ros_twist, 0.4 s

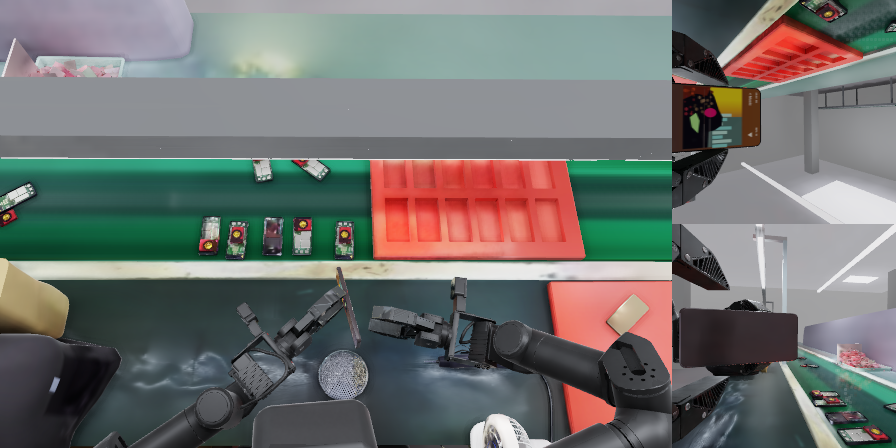R 346 -102 230, 22 97 0, 0 0 -100, 98. L 394 -51 230, 68 -73 0, 0 0 100, 77. Camera 67 -26 1334, 41 -1 -91, 0 -100 1

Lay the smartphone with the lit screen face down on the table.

right_twist: {linear: {x: 0.016, y: 0.039, z: -0.001}, angular: {x: 0.00, y: -0.02, z: 0.00}}
right_gripper: {position: 0.090}
left_twist: {linear: {x: 0.000, y: 0.000, z: 0.000}, angular: {x: 0.00, y: 0.00, z: 0.00}}
left_gripper: {position: 0.066}
